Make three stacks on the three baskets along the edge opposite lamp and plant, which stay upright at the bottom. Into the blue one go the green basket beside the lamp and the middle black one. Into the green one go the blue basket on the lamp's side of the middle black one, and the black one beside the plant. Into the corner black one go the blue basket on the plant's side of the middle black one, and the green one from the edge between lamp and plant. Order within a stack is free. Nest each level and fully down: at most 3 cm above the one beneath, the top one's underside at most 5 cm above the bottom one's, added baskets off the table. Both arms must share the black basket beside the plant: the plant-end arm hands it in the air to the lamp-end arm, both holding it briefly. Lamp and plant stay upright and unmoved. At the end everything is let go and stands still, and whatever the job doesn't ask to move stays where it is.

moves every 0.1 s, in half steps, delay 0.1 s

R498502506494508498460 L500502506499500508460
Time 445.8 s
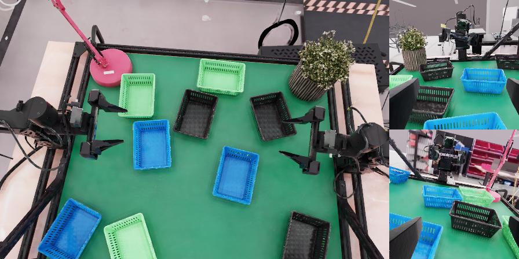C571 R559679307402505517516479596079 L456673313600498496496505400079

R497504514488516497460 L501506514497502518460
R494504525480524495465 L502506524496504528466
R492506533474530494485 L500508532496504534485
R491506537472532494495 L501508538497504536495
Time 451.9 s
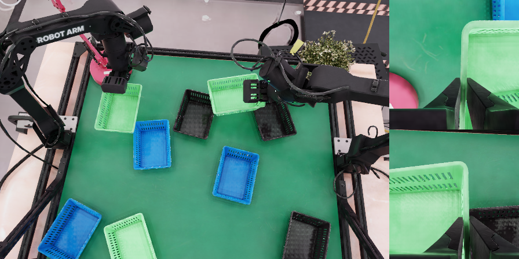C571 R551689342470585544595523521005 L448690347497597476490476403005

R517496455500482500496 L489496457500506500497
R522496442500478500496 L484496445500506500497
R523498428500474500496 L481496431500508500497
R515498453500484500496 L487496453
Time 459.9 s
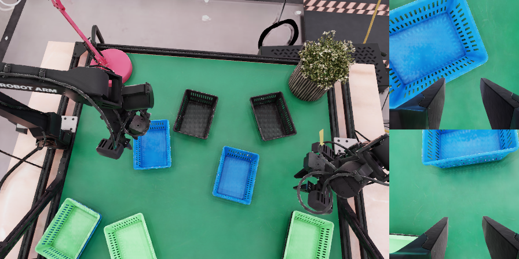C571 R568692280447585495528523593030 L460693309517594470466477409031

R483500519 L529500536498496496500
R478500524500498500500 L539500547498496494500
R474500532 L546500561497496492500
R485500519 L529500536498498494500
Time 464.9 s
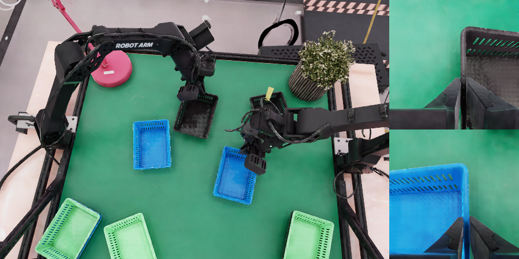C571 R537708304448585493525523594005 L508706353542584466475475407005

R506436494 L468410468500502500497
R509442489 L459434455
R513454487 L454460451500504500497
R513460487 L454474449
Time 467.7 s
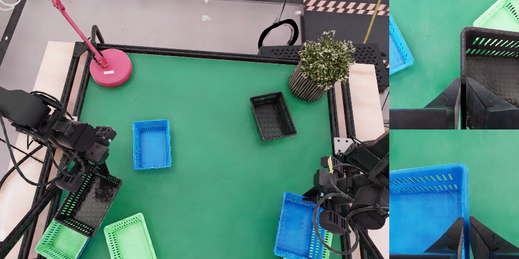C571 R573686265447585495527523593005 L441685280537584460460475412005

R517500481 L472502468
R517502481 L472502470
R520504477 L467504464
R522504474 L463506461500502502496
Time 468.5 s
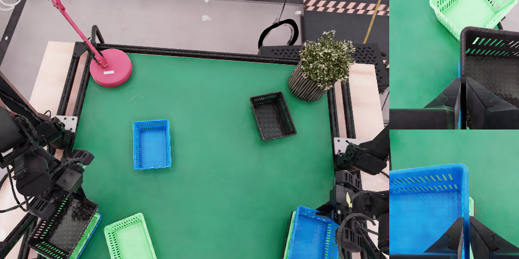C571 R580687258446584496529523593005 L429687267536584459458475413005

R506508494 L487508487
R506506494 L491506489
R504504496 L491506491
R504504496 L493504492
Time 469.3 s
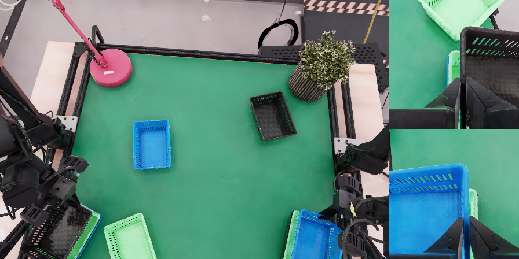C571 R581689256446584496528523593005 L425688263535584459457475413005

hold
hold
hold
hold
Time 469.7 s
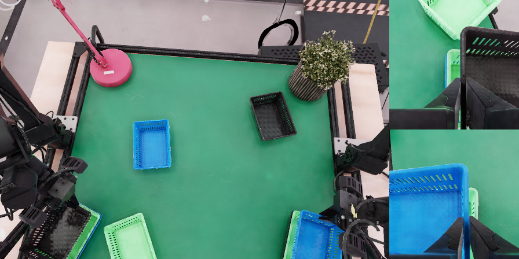C571 R582689256446584496528523593005 L425689263535584459457475413005

R504518500500502500496 L500520498
R512538501 L500538496
R510550501500502500496 L500550496
R504550500 L500548498
R500536500 L500536500
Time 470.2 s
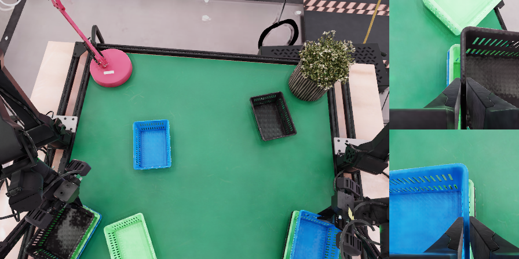C571 R583697256446584497530523593005 L425697262535584459457475413005

R500524500 L502526500
R500510500500502500514 L502512500500498500515
R502506500500502500514 L500504500500498500515
R500500498500500500512 L500500500500498500512
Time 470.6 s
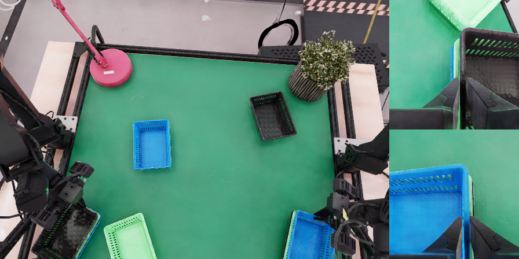C571 R583700256446584497531523592016 L425701262535584459458475413017

hold
hold
hold
hold
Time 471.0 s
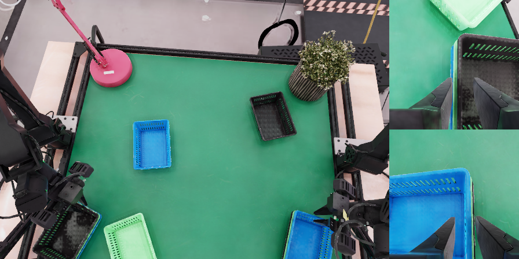C571 R583700256446584497530523593018 L425701262536584459458475413018

R506480506502498500513 L499474512500498500513
R511458511502496500513 L498452526500496500513
R510458529508492499507 L509454547498490500508
R505470548514488499500 L520472563500486500500
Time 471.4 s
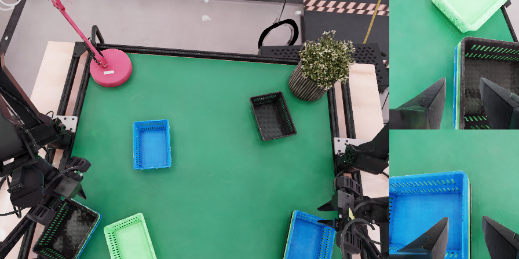C571 R585694258446584497528521594030 L426694267537584460462475411031

R502474552514484499500 L527478566500486500500
R500484534510490499500 L517486543500492500500
R498492534510490499500 L517492541500492500500
R497496546512488499500 L524496554500488500500
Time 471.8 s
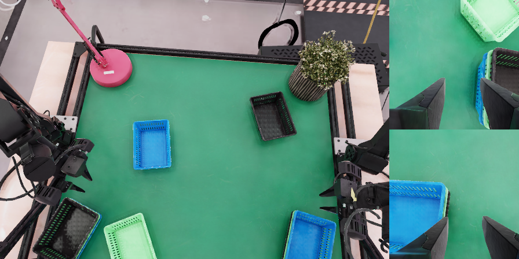C571 R585691266447585500521514597030 L430690278540584463469474408031

R494496559514484499500 L531498568500484500500
R497500540510488499500 L519500545500490500500
R497502538510490499500 L521502545500490500500
R494502551512488499500 L528502556500488500500
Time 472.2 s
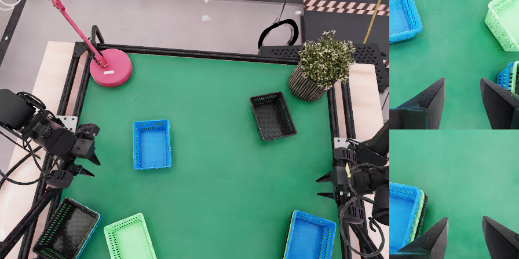C571 R584690276447585502513506599030 L435690289544584467478475406031

R492504563516484499500 L533502566500486500500
R497502540512488499500 L521500543500492500500
R495504538510490499500 L521502543500492500500
R493504549510488499500 L528504554500490500500
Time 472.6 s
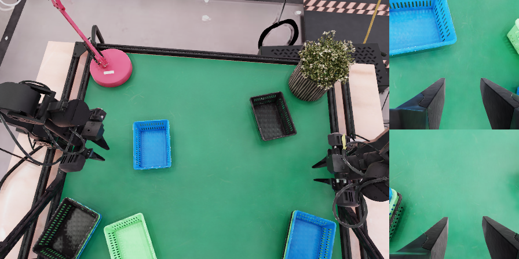C571 R582690286447585504505498600030 L441690299547583471485475404031

R492506559514484499500 L535504566500486500500
R495504538510490499500 L523502542500490500500
R493506539510490499500 L523506542500490500500
R491510549512488499500 L530508554500490500500
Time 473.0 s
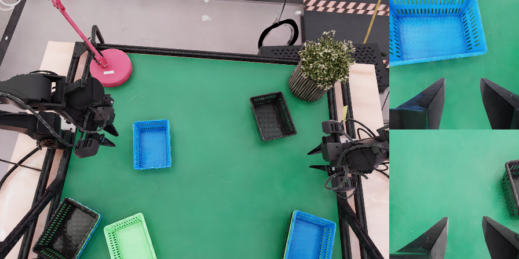C571 R581691295446584507498491600030 L446691309549584475493475403031

R490510557514484499500 L537508566500488500500
R493506537510488499500 L523504542500492500500
R491508537508490499500 L525506542500490500500
R489512541508490499500 L529512546500490500500
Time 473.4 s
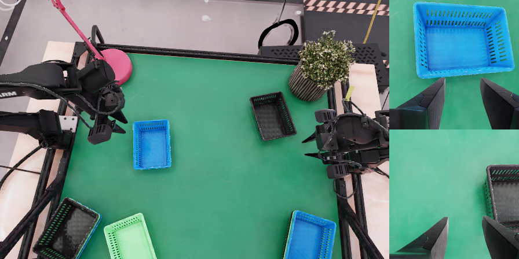C571 R579693304446584509489483598030 L452693320549584478500475403031

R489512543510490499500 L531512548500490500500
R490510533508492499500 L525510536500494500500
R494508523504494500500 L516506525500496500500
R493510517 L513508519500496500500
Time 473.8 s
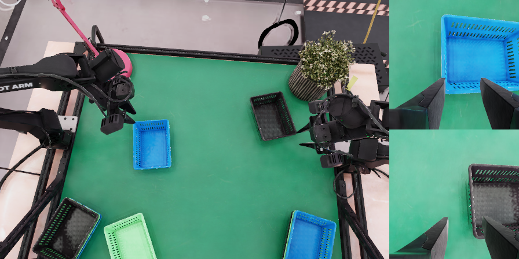C571 R577695312446584510482477596030 L457695328551584481505475403031

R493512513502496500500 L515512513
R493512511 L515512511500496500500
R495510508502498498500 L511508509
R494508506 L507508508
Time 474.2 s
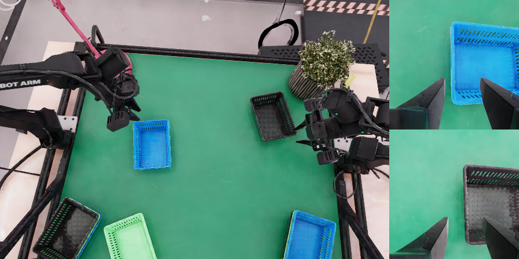C571 R575696314446584510481476595030 L460697330551584482507475403031

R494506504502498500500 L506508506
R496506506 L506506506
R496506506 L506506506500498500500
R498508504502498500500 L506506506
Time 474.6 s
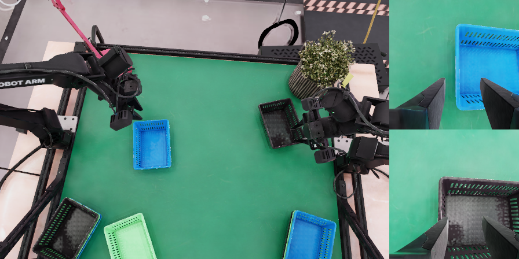C571 R574698315446584510480475595030 L461698331551584482507475403031

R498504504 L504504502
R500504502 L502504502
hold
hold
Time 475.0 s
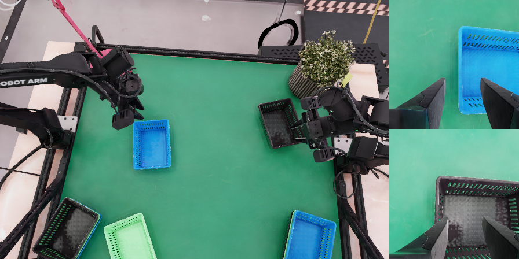C571 R574698315446583511479475594030 L462699332551584483508475403031

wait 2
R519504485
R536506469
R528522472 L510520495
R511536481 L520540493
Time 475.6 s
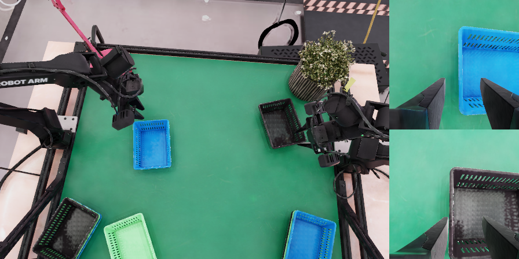C571 R579700311446583510479475594030 L462700331551584483508475403031

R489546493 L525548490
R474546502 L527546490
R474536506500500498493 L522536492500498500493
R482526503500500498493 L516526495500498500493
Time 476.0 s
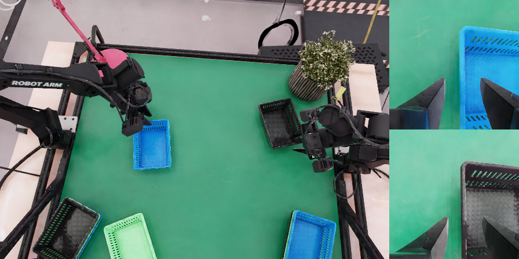C571 R575709311446584510479475594028 L467709329551584483508475403029

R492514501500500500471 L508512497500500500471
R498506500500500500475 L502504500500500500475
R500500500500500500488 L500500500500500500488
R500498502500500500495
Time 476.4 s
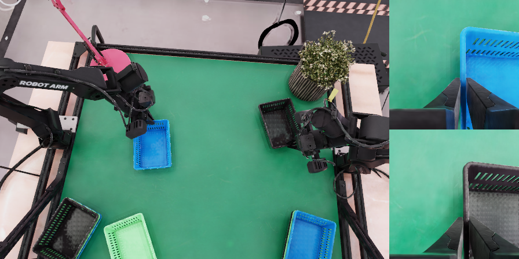C571 R574711311447584510479475595005 L468710329551584483509475404005

R500498500500500500495
R500500500500500500495
R498472498 L502472500
R498444498 L500446498
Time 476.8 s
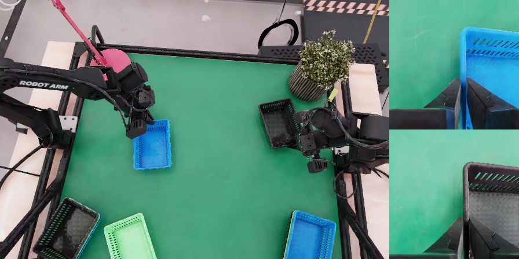C571 R574709311447584510478476595005 L468709329551584483509475404005

R485416489500492500495 L497416482500498498496
R473402480500484502495 L494404466500496498496
R458420471500478502495 L490426449500492498496
R451450463500474500495 L488456439500492500496
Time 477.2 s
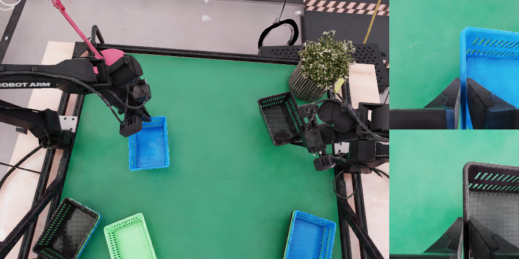C571 R569692307445584505471475592005 L467693323552584484510475404005

R449464461500474500495 L487472435500492500496
R447472462500474500495 L485480433500492500496
R445478460500472500495 L485486431500490500496
R445484460500472500495 L485492431500490500496
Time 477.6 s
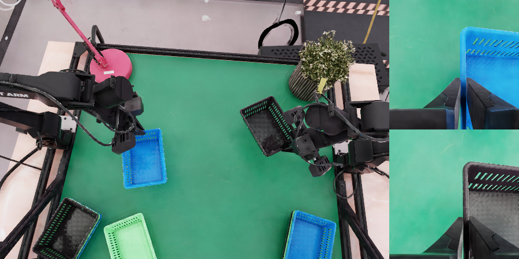C571 R559687299447585495453476585005 L464688309553584487516475405005

R445484460500474502495 L485494429500492500496
R443488460500474502495 L485496429498492500496
R443488458500472500495 L485496429498492500496
R443492458500472500495 L485498429500490500496
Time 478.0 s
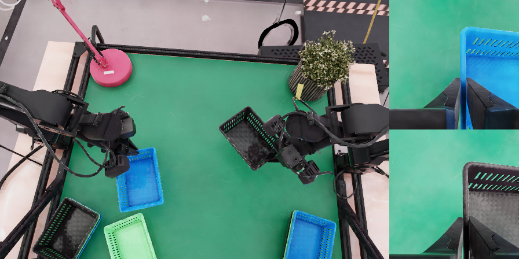C571 R547685291449585485438476575005 L461687295553584489521474406005

R441492458500474500495 L485500427500490500496
R441494458500474500495 L487500427500492500496
R441492456500474502495 L487502429500492500496
R441494456500472502495 L487502429500492500496
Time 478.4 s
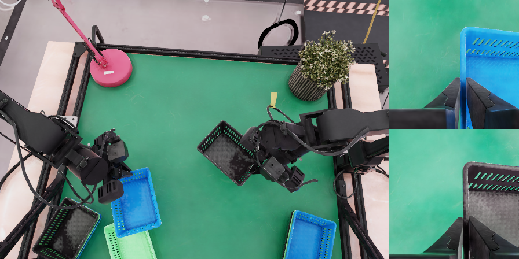C571 R536684282452584475426476562005 L458688280553584493527475407005

R441496456500472500495 L485504429500492500496
R441498458500474500495 L485506431500492500496
R447500460500476500496 L488506437500492500496
R456500467500480500495 L490506449500494500496
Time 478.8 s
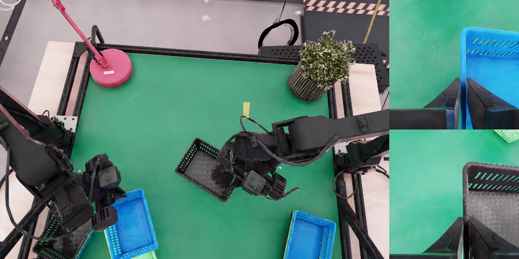C571 R524684274458585467415476548005 L455689266554584496532475408005

R464500474500484500495 L491504459500496500496
R477500484500490500495 L494504472
R481504487500492500495 L496504478500496500496
R483506487500492500495 L497508480
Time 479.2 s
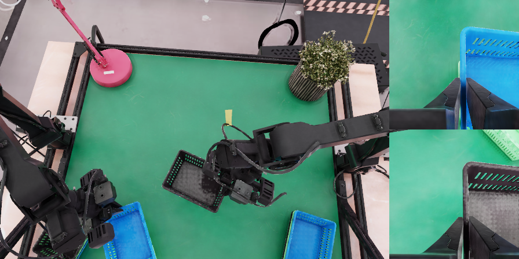C571 R518685270461585464412477541005 L454690260553584497534476409005

R485506489500492500496 L497508482
R487506491 L497506486
R489504493500496500496 L499502488
R492504495 L499502490500498498496
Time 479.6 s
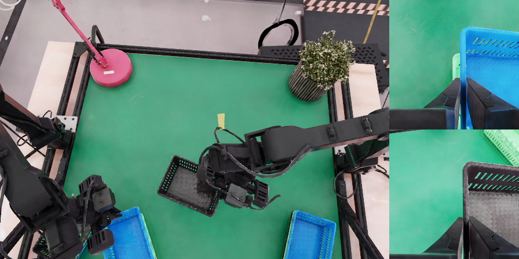C571 R516686268463585462410477537005 L453692257553585498535476409005

R492502495500496502495 L499504490
R492504495 L499504490
R492502495500496500495 L499504490
R496502496 L500502494
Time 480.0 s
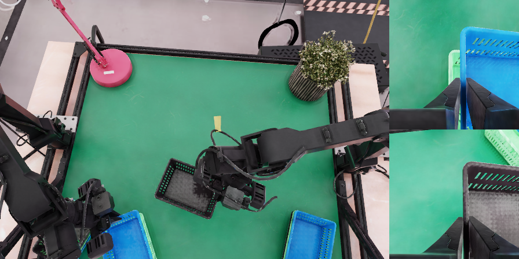C571 R514687267463585462409476535005 L453693255554584498535476410005

hold
hold
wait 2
L500518498
L500540498
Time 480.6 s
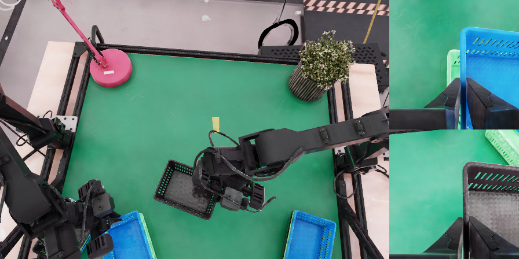C571 R514687266463585461409477535005 L453694255554584498535475410005

L502550498
L502550500
L500538500
L498526500
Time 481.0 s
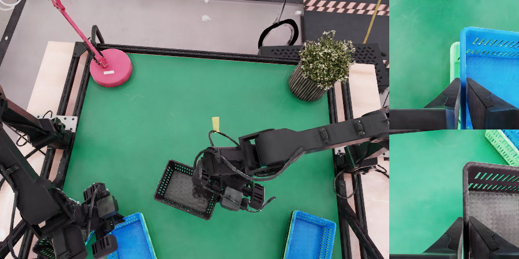C571 R514687266463585461409477534005 L453703255554584498535475410005

L500512500500500502515
L500504500500500500515
L498502500500500500512
hold
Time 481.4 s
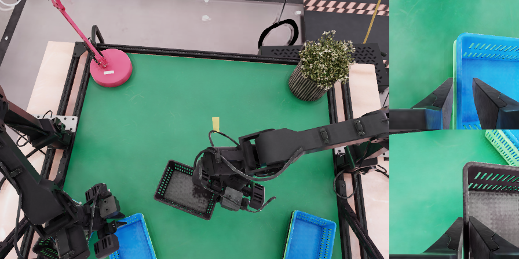C571 R514687266463585461409477534005 L453704255554584498535476410018

hold
hold
hold
L496472504500496500513
L490444507500492500513
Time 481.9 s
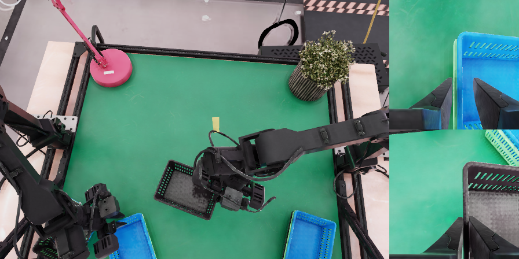C571 R514687266463585461409477534005 L453703255554584498536475410023

L505430516500476500508
L516432527500464500500
L530438530498458500500
L534448530500458500500
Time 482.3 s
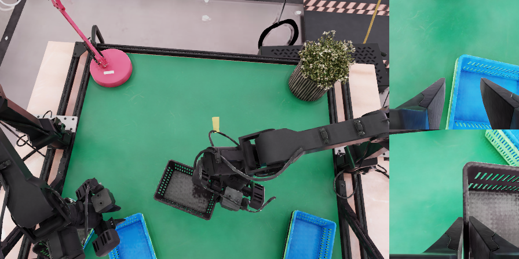C571 R514687266463585461409477534005 L455689259553584510555475420031

L538452531500458500500
L540452531500458500500
L542454533500458500500
L545456535500458500500
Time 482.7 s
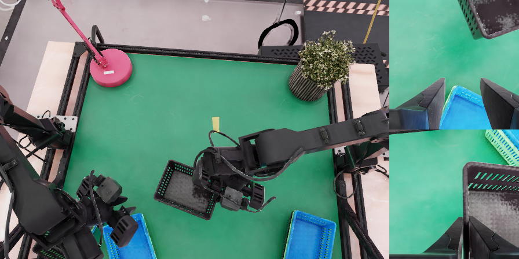C571 R514687266463585461409477534005 L463680265547584525575476439031

L540466533500464500500
L534476528498470500500
L527484520500478500500
L521486515500484500500
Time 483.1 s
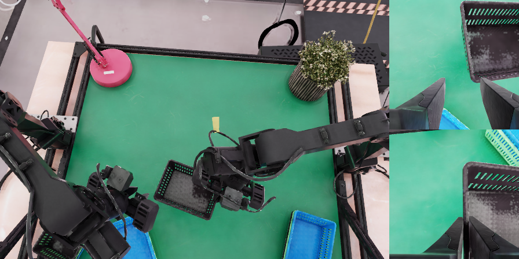C571 R514687266463585461409477534005 L470674271541584535587476457031

L517496515500488500500
L515502513500490500500
L513506511500492500500
L511504507
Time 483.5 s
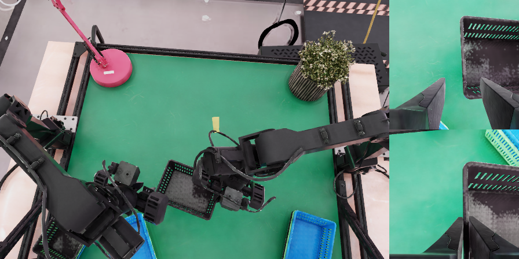C571 R514687266463585461409477534005 L473674274538584538590476463031

L509504507500496500500
L507504508
L506504506500496500500
L506504506
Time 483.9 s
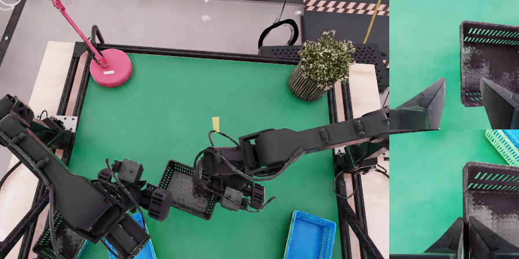C571 R514687266463585461409477534005 L475675275537584539591476465031

L506502504
L504500502
hold
hold
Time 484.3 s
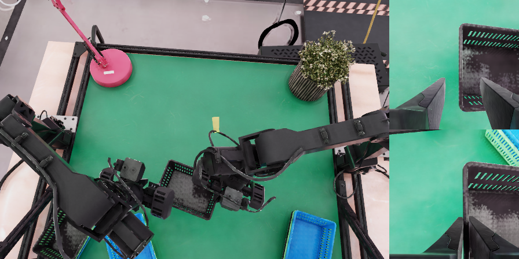C571 R514687266463585461409477534005 L475675276537584539591476466031

hold
L509518509
L515534517
L513530515
L511522509
L509520509
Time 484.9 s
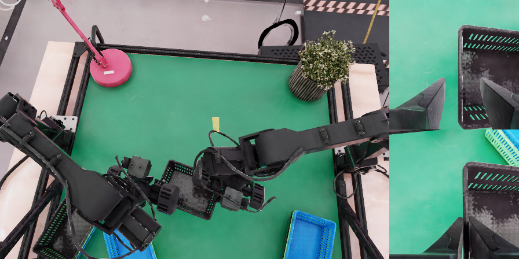C571 R514687266463585461409477534005 L478681278537584539591476466031

L509522511
L507516508
L506512506
L504508504
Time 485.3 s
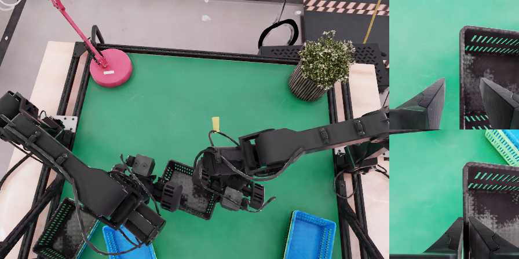C571 R514687266463585461409477534005 L479684280537584539591476466031

L502508504500500500493
L502510504500500500493
L504510504500500500495
L502508504
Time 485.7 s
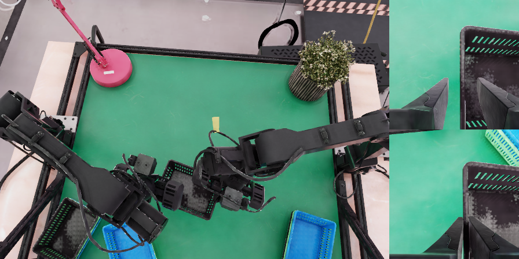C571 R514687266463585461409477534005 L480686281537584539591475466025

L502508504
L502504504
L502502500500500500476
L500502500500500500476
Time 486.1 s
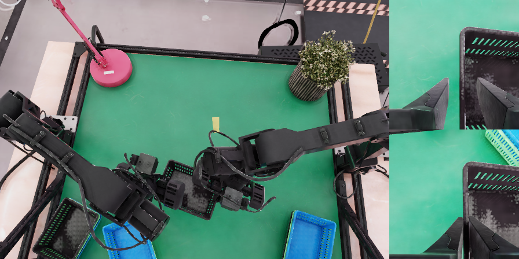C571 R514687266463585461409477534005 L481687281537584539591476466013

L500500500500500500488
hold
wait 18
R500500500500500500514
R500500500500500500514
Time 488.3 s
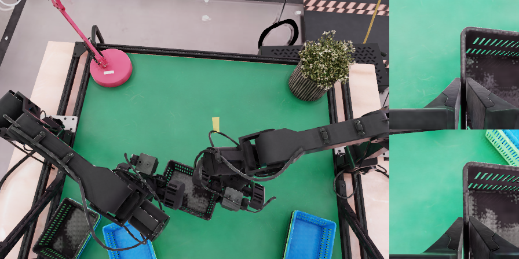C571 R514687266464585461409477534006 L481687281537584539591476466005

R500500500500500500512
hold
hold
hold
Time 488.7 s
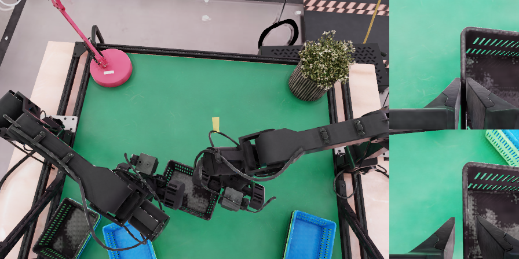C571 R514687266464585461409477534018 L481687281537584539591476466005

hold
R508486505500500500513
R517472513500500500513
R533462520500500500507 L494502494500510500496
R546458523 L487502487500518500496
